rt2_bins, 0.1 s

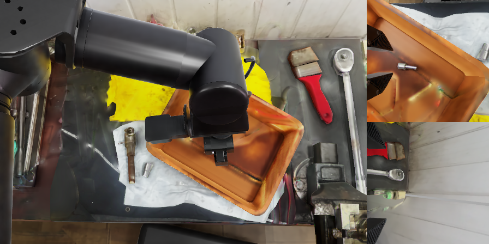R 487 -331 219, 81 21 -55, 27 -96 2, 103. L 323 20 93, -1 -10 -99, 96 27 -4, 36. Camera 152 32 866, 27 10 -96, 22 -97 -4

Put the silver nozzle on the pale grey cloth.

0 128 128 128 128 128 128 0 129 129 129 133 127 123 166
